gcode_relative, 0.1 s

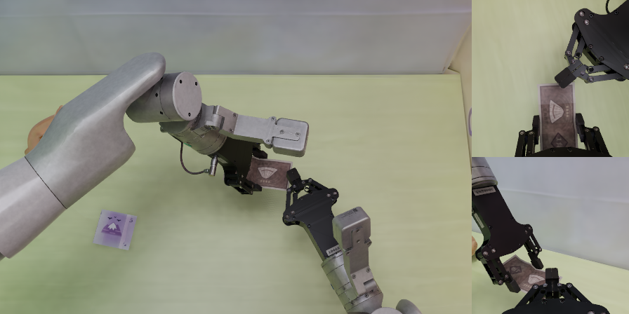R 396 -34 177, 89 45 -9, 45 -89 -1, 0. L 414 23 150, -10 -49 -87, -99 17 1, 48. Camera 157 52 1027, 30 0 -95, 1 -100 0

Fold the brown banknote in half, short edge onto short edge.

T1 G91 G1 X-0.3 Y1.4 Z-0.1
T2 G91 G1 X0.4 Y0.5 Z0.0 A0.0 B0.0 C0.0 S45.6
